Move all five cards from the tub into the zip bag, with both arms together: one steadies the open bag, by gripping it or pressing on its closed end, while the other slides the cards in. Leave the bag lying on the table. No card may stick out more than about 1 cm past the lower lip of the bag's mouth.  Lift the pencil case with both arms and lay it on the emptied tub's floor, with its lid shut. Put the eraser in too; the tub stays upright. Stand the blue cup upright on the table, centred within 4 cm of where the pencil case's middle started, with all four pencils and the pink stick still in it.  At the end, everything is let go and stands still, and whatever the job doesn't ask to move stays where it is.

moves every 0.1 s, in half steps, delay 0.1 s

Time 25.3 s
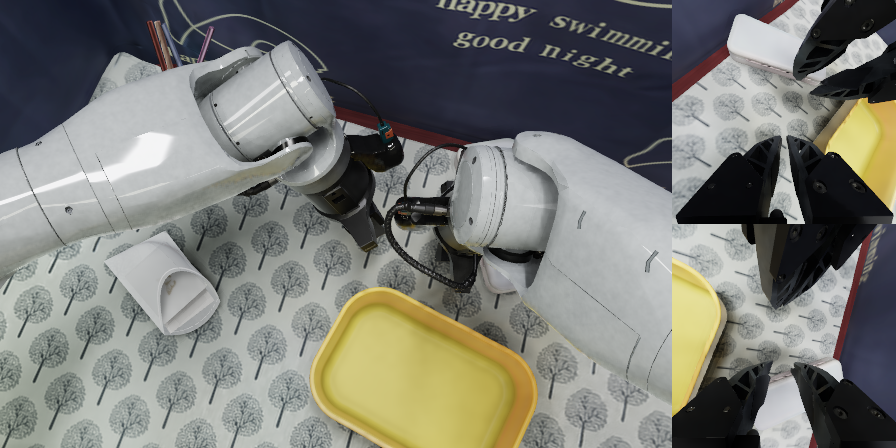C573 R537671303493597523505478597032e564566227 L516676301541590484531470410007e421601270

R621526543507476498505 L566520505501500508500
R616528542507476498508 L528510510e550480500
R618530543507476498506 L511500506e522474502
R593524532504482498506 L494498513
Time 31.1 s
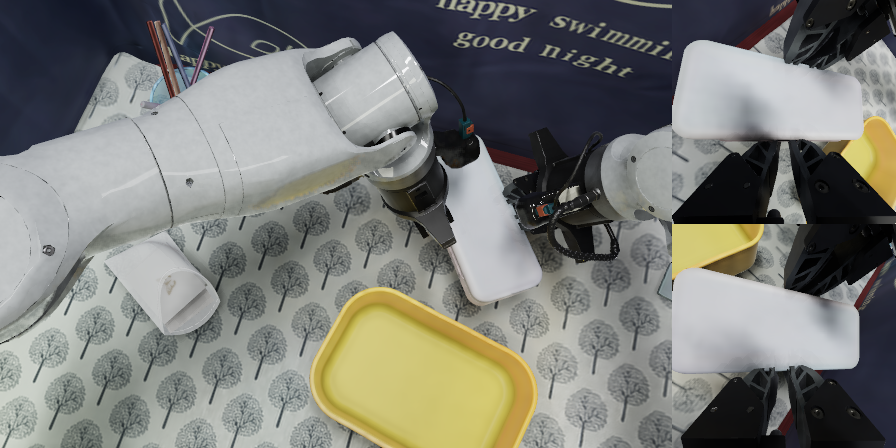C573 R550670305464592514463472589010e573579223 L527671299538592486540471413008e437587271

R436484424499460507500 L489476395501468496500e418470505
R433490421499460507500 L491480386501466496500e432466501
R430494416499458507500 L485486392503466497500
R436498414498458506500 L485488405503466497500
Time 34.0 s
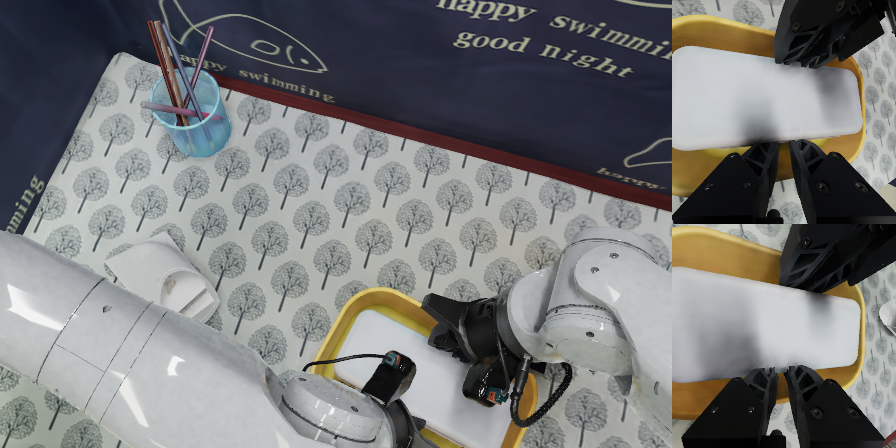C573 R528682266465594495416471546010e585583209 L516682245536593505584470454008e424596271

R486544483e501532498 L505540512e499536494
R484530482e500528500 L505526512
R489514491 L505508512
R493506496 L502500507
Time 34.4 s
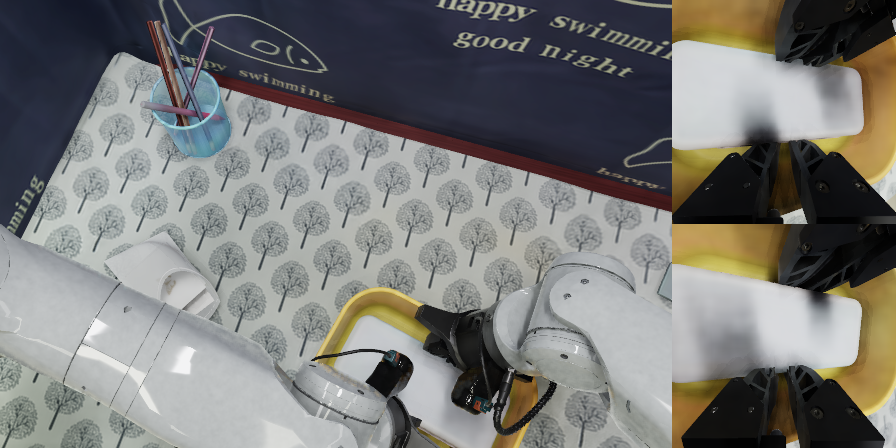C573 R527689266466594497416471546010e585587209 L516689245534594502584470455008e424600270

R494502501 L500496503
R497502503 L497498497
R497500503
hold
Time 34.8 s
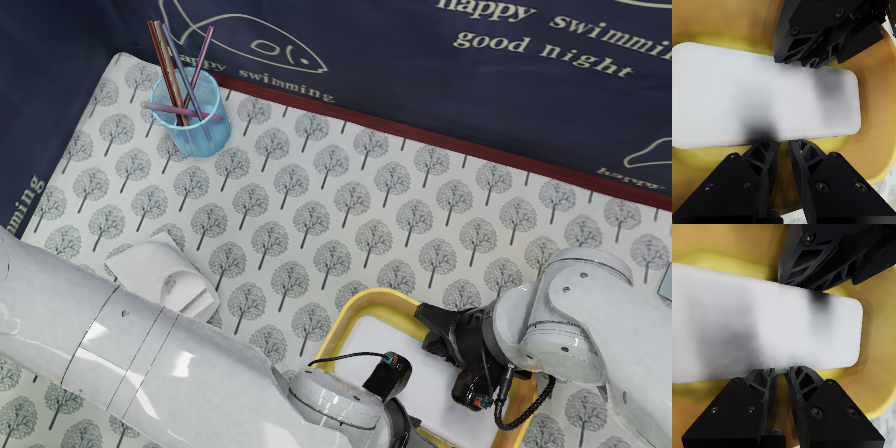C573 R527689266465594495416471546010e584588209 L516688245535593504584470455008e424601270

hold
hold
R502480507 L495482493
R506462515 L493462486
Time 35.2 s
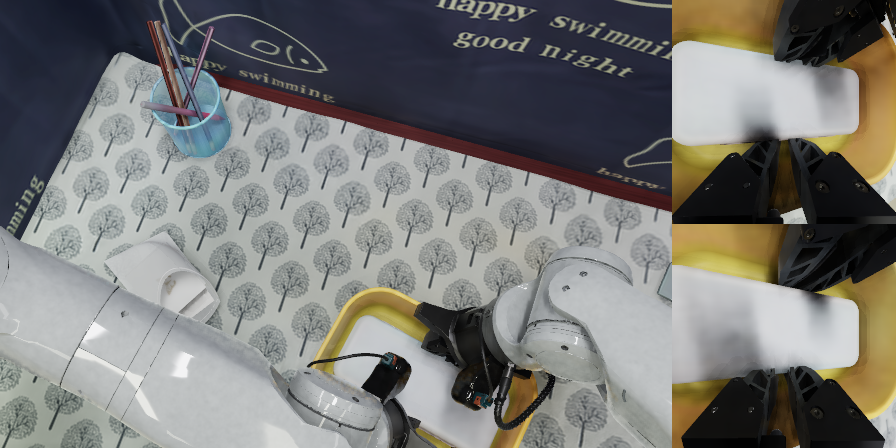C573 R527688266464593495416471546010e584587209 L515688244535594504584471455008e423599271

R509428520 L495424488
R510404519504500498500 L496398492
R546408525508500491500 L480402533507498501500
R579424529510502485500e518478463 L461420572512496502500e437472495
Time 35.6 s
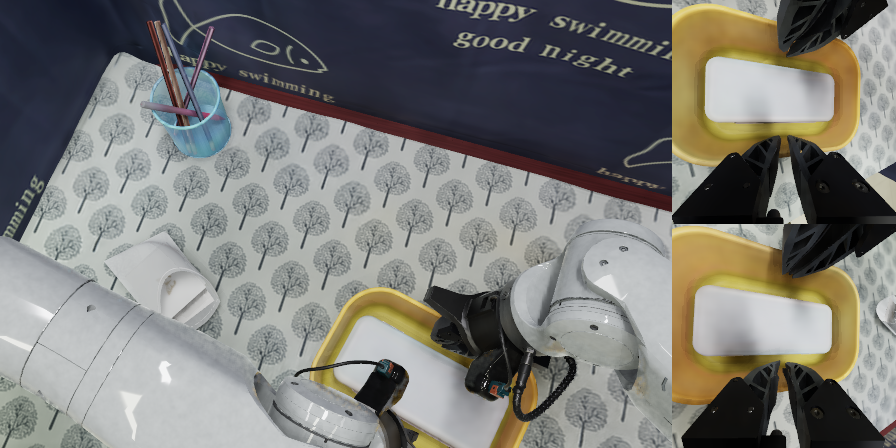C573 R531673269467594496415472545010e586582206 L512672244534594505585472455008e418594271

R610458534510506482500e519498461 L445448605513492506500e421488486
R621482535512506482500 L441470612512492505500
R631500530511506480500 L437480620511490506500
R629500529511506480500 L435480623512490507500
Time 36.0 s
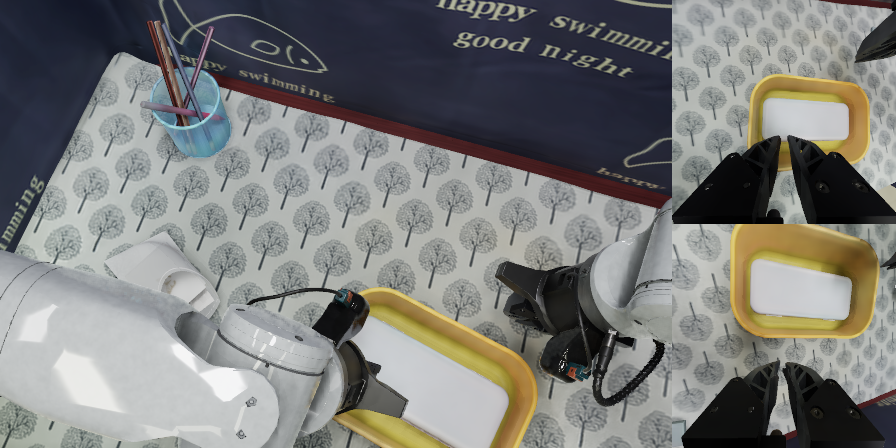C573 R554668275480598504413481546010e589581201 L500664265529595514588479457008e405590268

R629506532509508479507 L435482620512490507500
R629514529509508479507 L433486621513490506500e451500478
R626526526509506479515e505528494 L433488621513490506505e458506481
R626532524508506481511e501532498 L433492619511490506505
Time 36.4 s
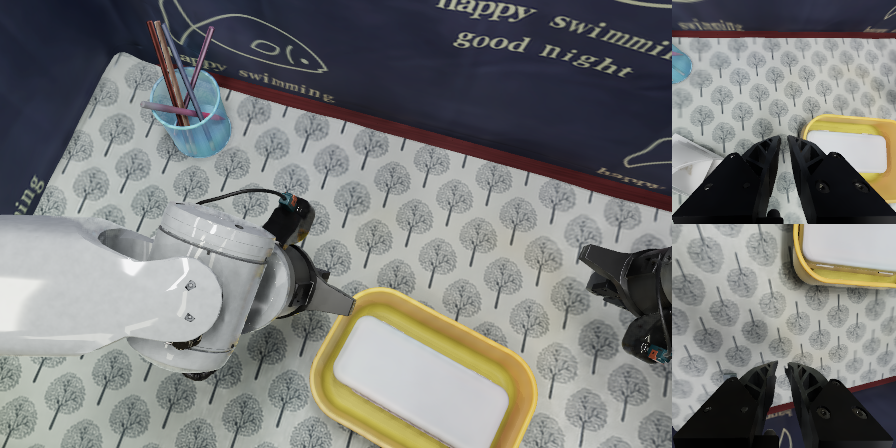C573 R581670282496599512413491548020e589583199 L486662289523594524591488461010e395587264

R617540524508508484520 L433494619509490508507
R616544523507508482515 L432494623512490507505
R588538516504504485515 L433498621512490507508
R562528510503502490508 L430502619511490509506
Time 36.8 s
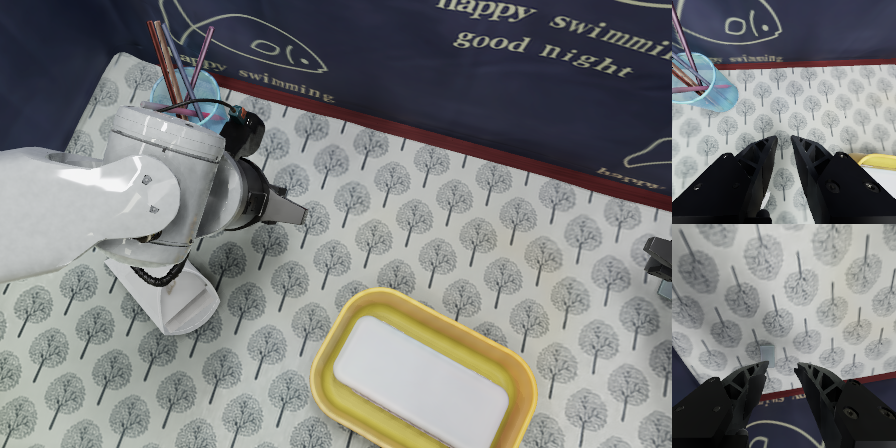C573 R603678287508598517414498551042e589588200 L473661313516593533594496466019e391588262

R529514506 L430504619511490509510e502518501
R510506500 L433506616511492509508e507522504
L453508585506494505508
L465506562505494504500
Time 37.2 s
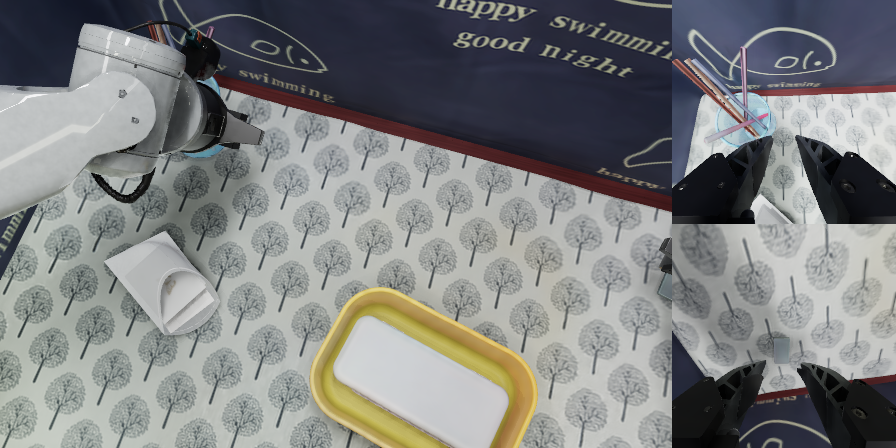C573 R607680287510598518414500551046e588589201 L460662335508591540595504470030e391590262

L485502531
Re499490504 L497502510
Re499490504
hold
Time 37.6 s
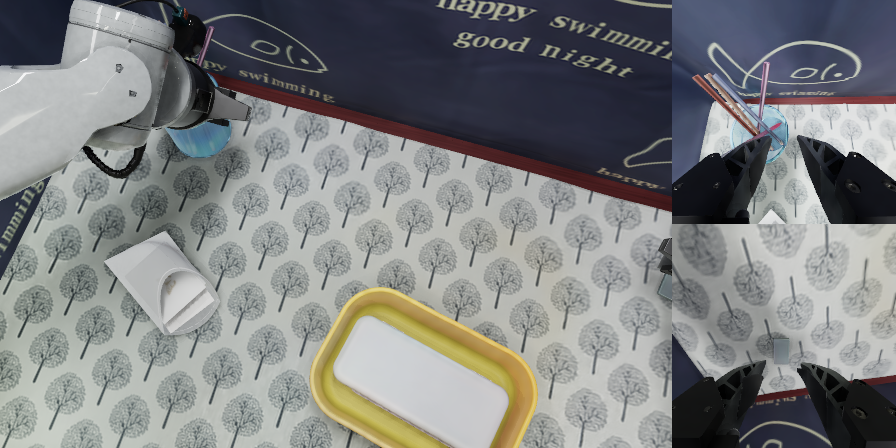C573 R607680287510598518414500551046e588589202 L458663339507591541596505472032e392590263

hold
hold
hold
hold
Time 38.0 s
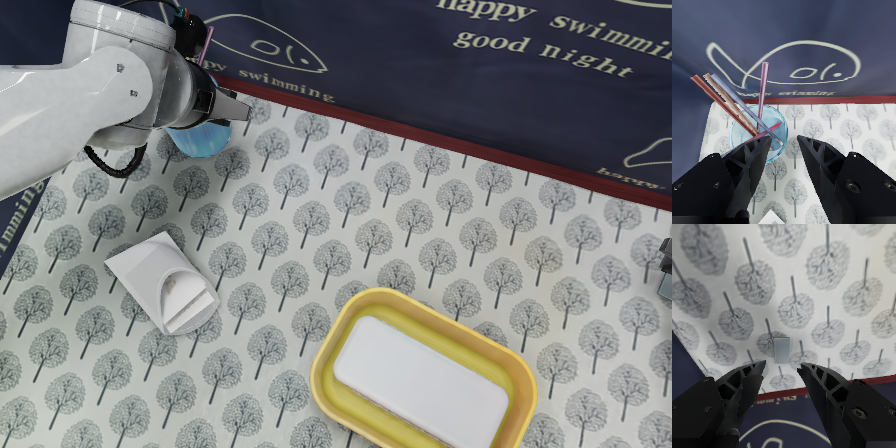C573 R607680287511598518414500551046e588588202 L458663339507591541596505472032e393590263

hold
hold
R500528500500504500500 L502514501
R501556498500508500500 L503528505501502498500
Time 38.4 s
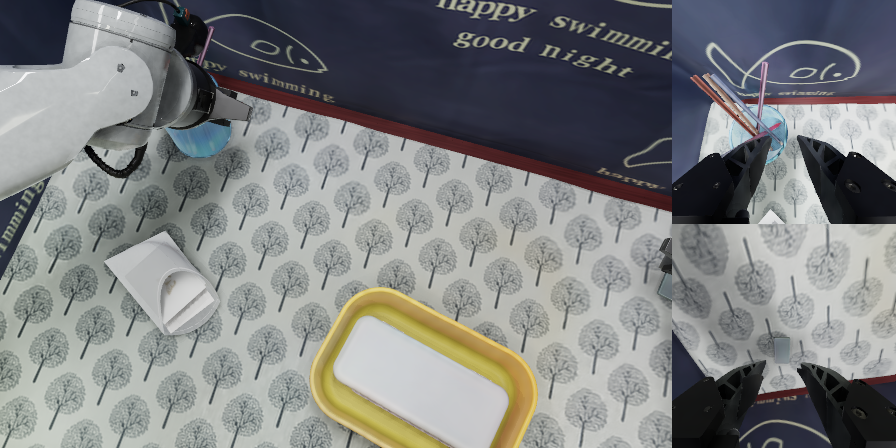C573 R607681288511598519415499552046e588589203 L458663339507591541596505472032e393591263

R501562493 L502536507
R501548493 L499536507
R503524497498500499465 L502532507
R503512497498500499465 L502530507
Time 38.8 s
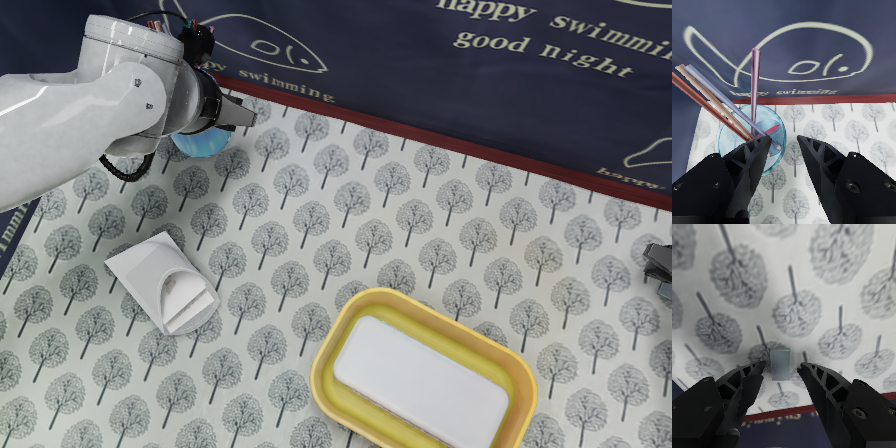C573 R607690287511598518416499554035e587592205 L459670341508591542595505471032e394593264

R503504497498500499477 L501518506500500500468
R501502498498500499489 L499508502500498500468
R501502498500500500489 L499502502500498500481
R501502498500500500489
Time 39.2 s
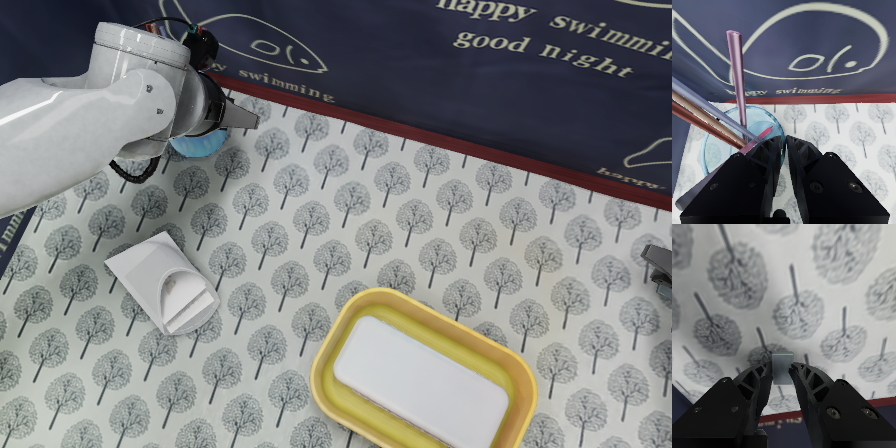C573 R607690288511598518416500554024e586592205 L459672341508590542596505471003e395594264

R503502497
Re499490504
Re499490504
hold
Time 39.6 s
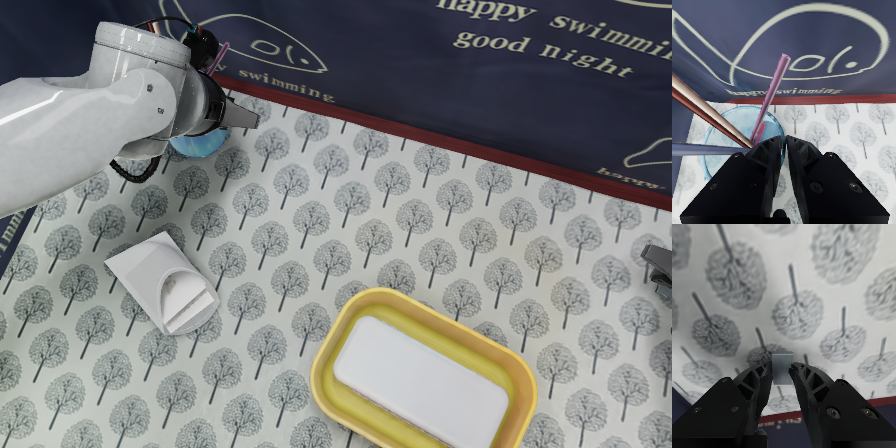C573 R607690288511598518416500554024e586592205 L459672341508590542596505471003e395594264

hold
hold
R497472497 L516478493
R491446495 L531456487500502500498
